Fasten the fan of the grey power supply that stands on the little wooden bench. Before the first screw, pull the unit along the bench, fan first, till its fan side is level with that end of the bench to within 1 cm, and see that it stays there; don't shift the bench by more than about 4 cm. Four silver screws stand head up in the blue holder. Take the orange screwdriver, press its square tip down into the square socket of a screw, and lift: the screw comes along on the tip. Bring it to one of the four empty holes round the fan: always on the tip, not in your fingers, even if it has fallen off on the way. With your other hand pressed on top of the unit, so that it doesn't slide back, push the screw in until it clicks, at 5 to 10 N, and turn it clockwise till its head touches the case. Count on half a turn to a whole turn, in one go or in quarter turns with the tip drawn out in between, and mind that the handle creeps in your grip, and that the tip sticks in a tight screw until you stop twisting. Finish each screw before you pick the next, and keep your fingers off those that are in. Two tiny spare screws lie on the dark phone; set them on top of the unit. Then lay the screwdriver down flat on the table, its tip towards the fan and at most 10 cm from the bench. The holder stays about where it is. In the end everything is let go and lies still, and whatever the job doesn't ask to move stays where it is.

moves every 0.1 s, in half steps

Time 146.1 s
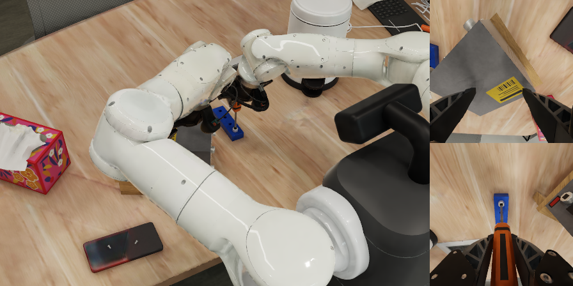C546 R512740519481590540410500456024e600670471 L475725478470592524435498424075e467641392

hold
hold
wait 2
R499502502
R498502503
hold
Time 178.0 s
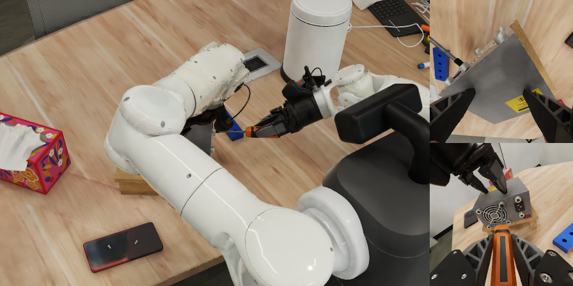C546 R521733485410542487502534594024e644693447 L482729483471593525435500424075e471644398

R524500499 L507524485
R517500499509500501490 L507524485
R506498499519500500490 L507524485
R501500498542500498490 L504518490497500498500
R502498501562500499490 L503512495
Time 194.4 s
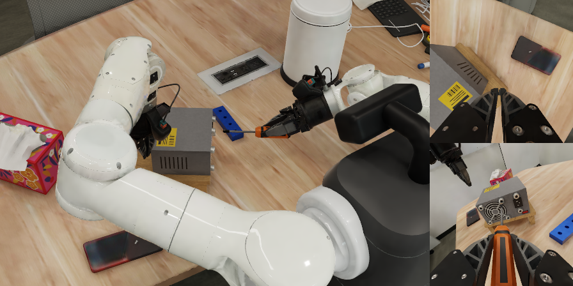C546 R527733485410541486502536593024e647693444 L461721459497600504430501429004e458643378

L573492610502508504497
L576502607502508504497
L577502610502508504497
L572510603502506501497
L566516594502504501497
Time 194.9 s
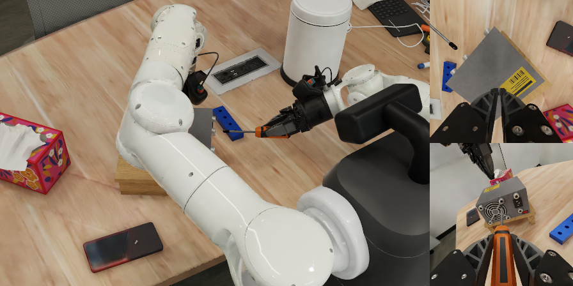C546 R527733485410541486502536593024e647693444 L478720486495600506425500433004e475646402

L541536555
L519552522
L501544503
L501528498e505500503
L503512499e502492501
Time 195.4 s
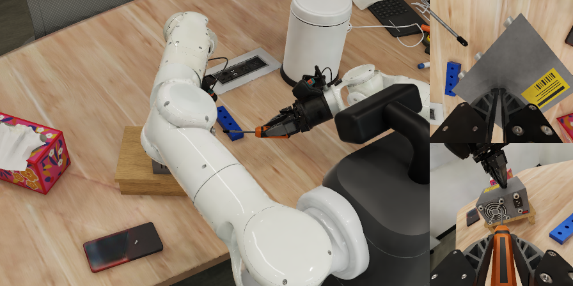C546 R527733485410541486502536593024e647693444 L482729491496600506425501434004e483651408

L497502501
L500502500502502501514
L501502498502502501508
hold
hold
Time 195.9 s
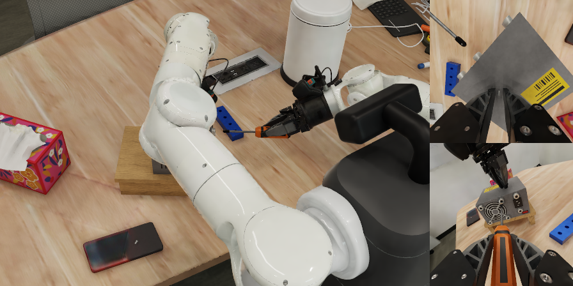C546 R527733485410541486502536593024e647693444 L482729491495600507425501434012e483651408

hold
hold
hold
L502500501500500500510
L502500501500500500510
L500500500500500500506
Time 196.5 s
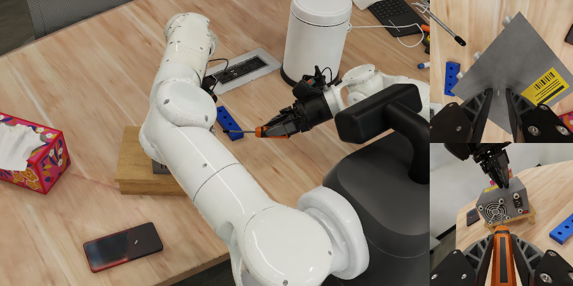C546 R527733485410541486502536593024e647693444 L482729491495600507425501434020e483650408

hold
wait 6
L500484500
L500468500
L486456470500520500500
L472452440500540500500
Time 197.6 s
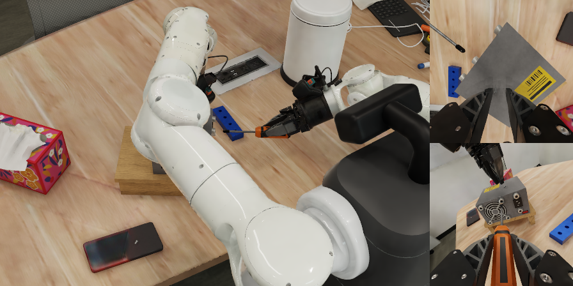C546 R527733485410541486502536593024e647693444 L481723487495600507418500442021e479646404

L454470412500554500500
L452488396501564498500
L452500385499564497500
L454502386499564497500
L432514360497576505500e494386409
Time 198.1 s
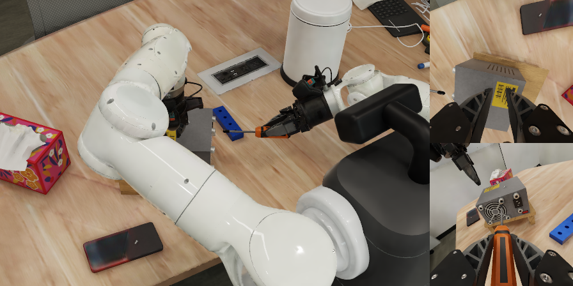C546 R527733485410541486502536593024e647693444 L472721470499599513401501486021e465634385

L418532327493588503500e466432382
L421560308488592500500e453468376
L430584300485596498500e457486385
L442612304483594497500e460504406
L450632314483588497500e463520427
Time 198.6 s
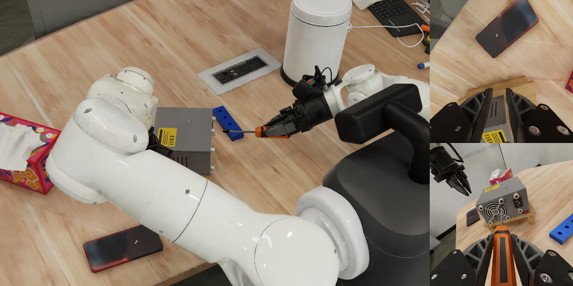C546 R527733485410541486502536593024e647693444 L458732446501599514407496537021e459628370

L464630344483568497500e471532453
L477610386488544497500e479536477
L492566445495518497500
L496534481498508499500
L495516492
